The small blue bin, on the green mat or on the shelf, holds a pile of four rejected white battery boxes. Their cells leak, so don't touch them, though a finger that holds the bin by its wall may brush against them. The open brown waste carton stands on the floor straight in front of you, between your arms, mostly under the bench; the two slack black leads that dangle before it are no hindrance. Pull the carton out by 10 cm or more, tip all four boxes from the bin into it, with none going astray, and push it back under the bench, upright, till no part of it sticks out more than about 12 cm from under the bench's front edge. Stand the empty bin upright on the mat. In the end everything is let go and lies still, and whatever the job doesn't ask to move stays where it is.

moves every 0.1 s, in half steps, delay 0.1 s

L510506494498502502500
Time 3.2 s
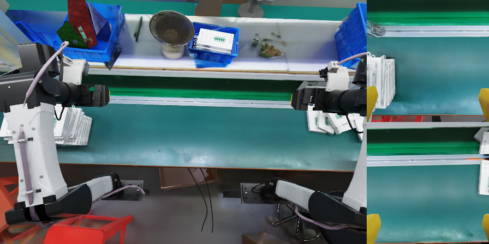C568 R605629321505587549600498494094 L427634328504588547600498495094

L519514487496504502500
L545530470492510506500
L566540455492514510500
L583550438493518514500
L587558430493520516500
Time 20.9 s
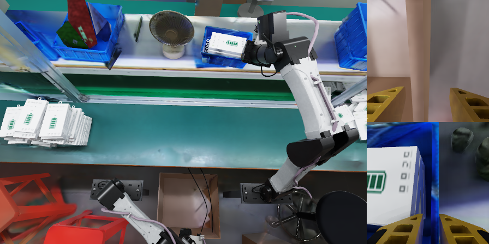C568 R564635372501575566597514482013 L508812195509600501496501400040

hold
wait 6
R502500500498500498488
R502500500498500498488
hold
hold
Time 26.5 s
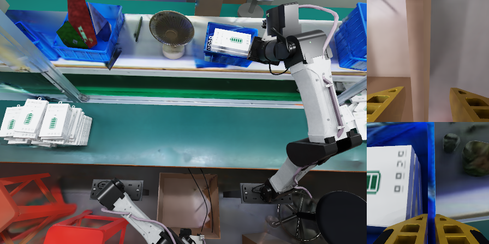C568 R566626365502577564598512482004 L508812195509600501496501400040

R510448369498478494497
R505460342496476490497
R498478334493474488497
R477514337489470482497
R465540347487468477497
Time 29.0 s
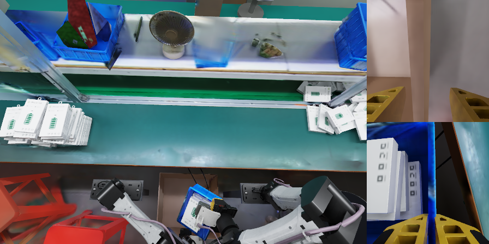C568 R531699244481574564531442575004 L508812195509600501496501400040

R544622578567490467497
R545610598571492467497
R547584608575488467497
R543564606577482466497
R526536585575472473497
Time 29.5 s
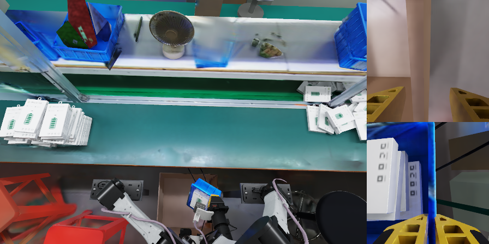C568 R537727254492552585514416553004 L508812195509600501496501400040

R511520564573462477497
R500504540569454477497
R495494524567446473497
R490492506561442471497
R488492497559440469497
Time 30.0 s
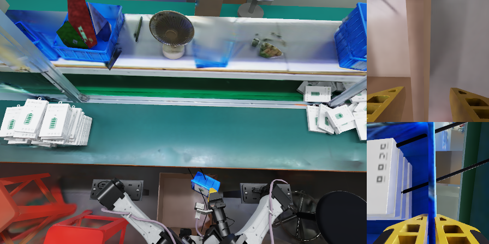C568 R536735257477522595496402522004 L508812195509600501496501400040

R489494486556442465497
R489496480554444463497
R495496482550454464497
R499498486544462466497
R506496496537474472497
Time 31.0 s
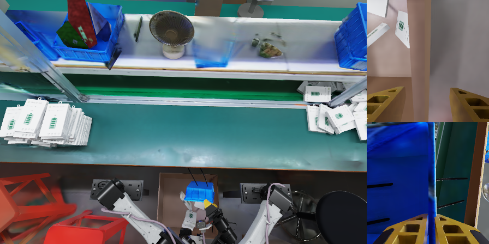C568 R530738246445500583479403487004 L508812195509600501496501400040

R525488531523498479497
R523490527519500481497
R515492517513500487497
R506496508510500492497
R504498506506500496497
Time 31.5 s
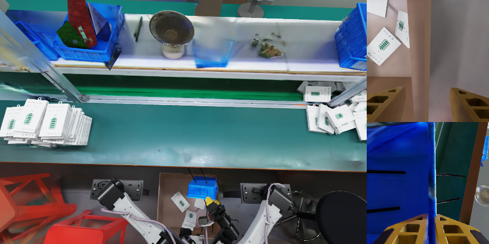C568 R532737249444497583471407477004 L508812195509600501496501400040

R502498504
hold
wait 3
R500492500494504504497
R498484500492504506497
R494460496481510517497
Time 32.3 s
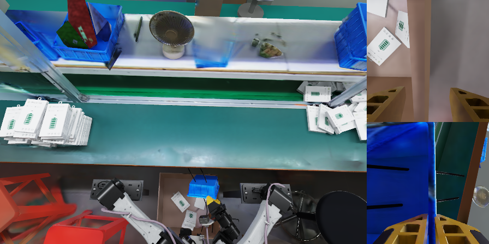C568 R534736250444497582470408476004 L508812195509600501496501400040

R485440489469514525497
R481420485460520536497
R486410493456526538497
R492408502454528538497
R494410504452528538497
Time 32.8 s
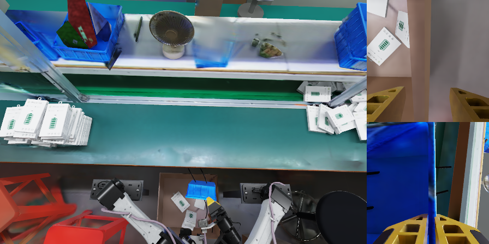C568 R531720249451506587490401501004 L508812195509600501496501400040

R494412506452526538497 L500498500500502500488
R494414506450524538497 L500496502500502500488
R494414510450524538497 L500496502500502500478
R495416514450522538497 L498496502500502500483
R495420520452522540497 L498496502500502500480
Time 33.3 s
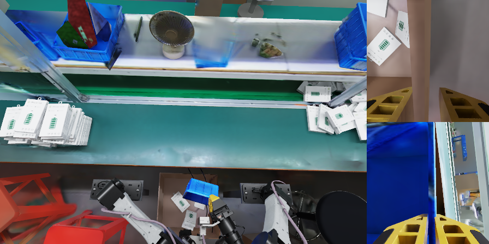C568 R531702251461524589518407533004 L508812195509600501496501400012

R495420524452520540497 L498496500500502500488
R495422528454522542497 L499488514510502500500
R495424532454522542497 L499478530520502499500
R500428540456522542497 L504468542528502499500
R502430546458522542497 L507456556536502496496
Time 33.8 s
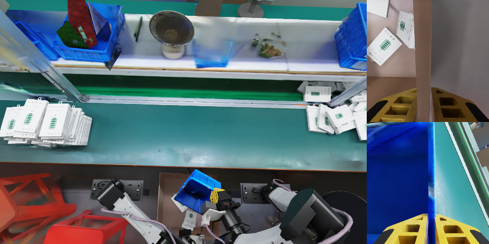C568 R533686258467543584548431554004 L508812196508600502496502400005

R506434554462524542497 L509458562534502494496
R511438560464526542497 L521462559528502491495
R519446567468530542497 L528464579525500487495
R525450575470532539497 L535466603523500487495
R534462583474538535497 L540468634523498485495
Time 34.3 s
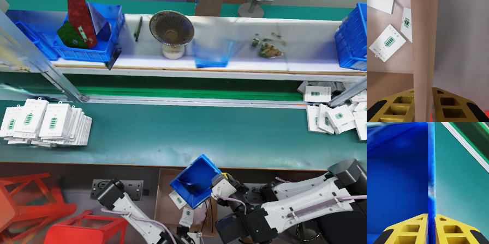C568 R538676272472557577575463554004 L503811203504600506492506400006

R540470584475540533497 L547468654525496485495
R546484586479542527497 L549466662527496485495
R548492586479542525497 L549464660529500485495
R552500586481544523497 L553460652527502483495
R554504582483544523497 L555460648527504483495
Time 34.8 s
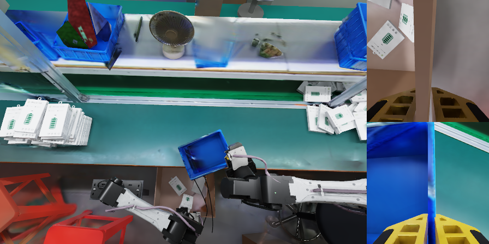C568 R550675291489566574596487526004 L502811229501600505497505400006

R554512578483542523497 L559460645527506483495
R552516576485542527497 L561462655529506483495
R539530558481534531497 L557462662531506483495
R524544541480526535497 L546466666533510486495
R503554522485512527497 L539468658536512490496
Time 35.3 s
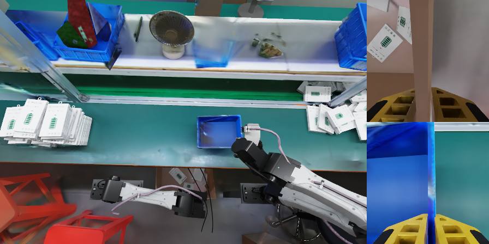C568 R564683305503575566600503492004 L505810251505600501501501400005

R488556511493500518497 L541468646534512492496
R482538507499496512497 L545468616534514490496
R488522509502498508497 L548468592534514490496
R488508509504498508497 L549474560526512491496
R490502508504498506497 L550480538520510489496
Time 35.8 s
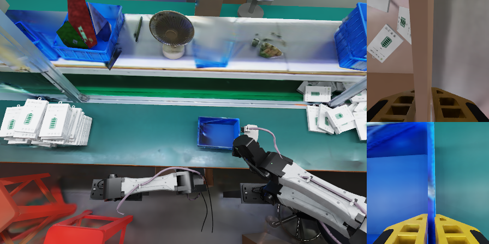C568 R563693305499577563599509491004 L504810265504600502498502400005

R492498508502498506497 L549488520510506490496
R492496506 L548496508502502490496
R492496506502498504527 L548496510504502490540
R492494506502498504527 L545494514506504490540
R492494506502498504517 L537492514508504492539
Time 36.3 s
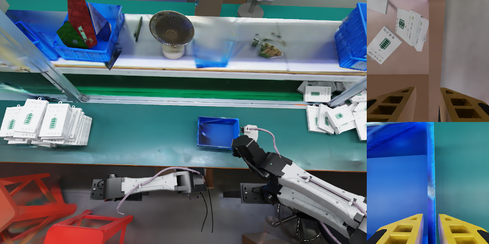C568 R563694306498577563599510491029 L508811264507600500497501400043

R494494506 L521492511506502496517
R496494506 L518492509504502496508
R498496504 L518492507504502496500
R500496504 L518492507
R500496502 L518492505
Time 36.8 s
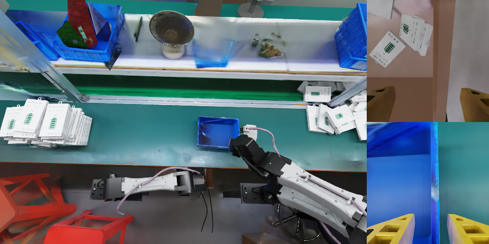C568 R562694306497578563599511492029 L508811265507600502496502400060

R500496502 L516494503
R498496502 L514494503
R500488498 L512486501
R502478496 L512478499
R503454486 L508454496502500498500
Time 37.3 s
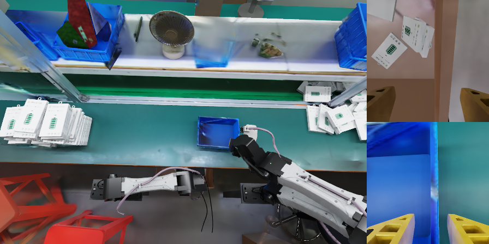C568 R563694305497578563599510492029 L510809266509600503495503400060

R501432480 L498438492
R497406478506502506500 L491424488504500502500
R495388480510504508500 L493416484506498500500
R497394484512506507500 L493422482506498500500
R497408488512506507500 L491432482506496500500
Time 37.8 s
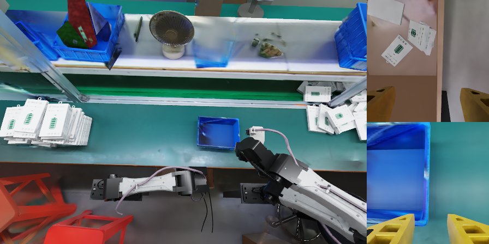C568 R565679298497580560600508494029 L512794265510599506494506400060

R500432494512508507500 L487456489504496502500
R500448498510508506500 L484472491502496504500
R500464502508506506500 L480488493500496506500
R500472504508506506500 L478494491500496506500
R500478504506504504500 L480498491500496506500
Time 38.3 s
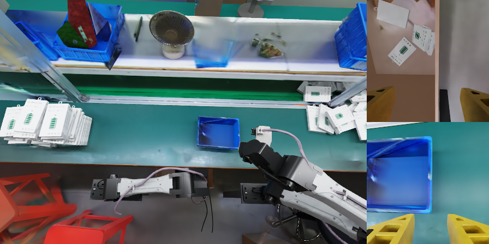C568 R565673296496578562599510493029 L513787264511599508495508400060

R500478504506504502500 L480498491
R500478504506504502500 L482498491
R500480504506504502500 L482498493
R500484504506502502500 L488500493
R500492502 L492500496
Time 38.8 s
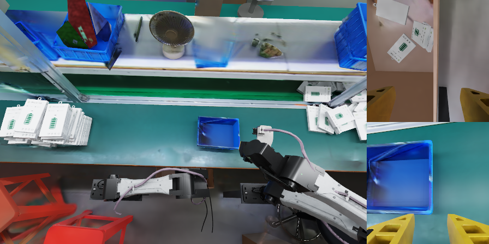C568 R565671297497577563599511492029 L511787264509599508495508400060

R500494502 L496500498
R500496502
hold
hold
hold
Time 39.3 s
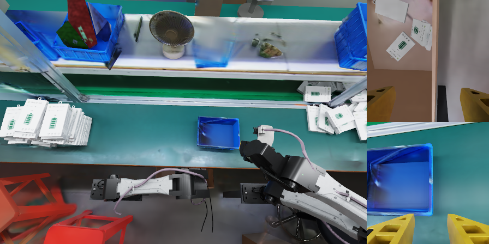C568 R565670297496576564599512491029 L510787263509599508496508400060

hold
hold
hold
hold
hold
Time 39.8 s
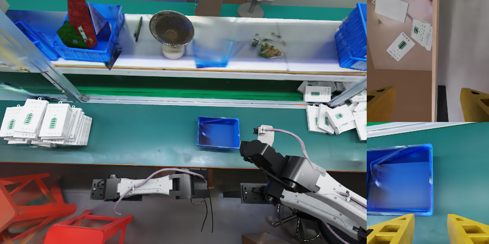C568 R565670297496576564599512491029 L510787263509599508496508400060

hold
hold
hold
hold
hold
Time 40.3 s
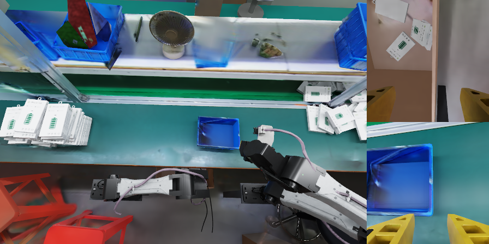C568 R565670297496576564599512492029 L510787263509599508496508400060

done
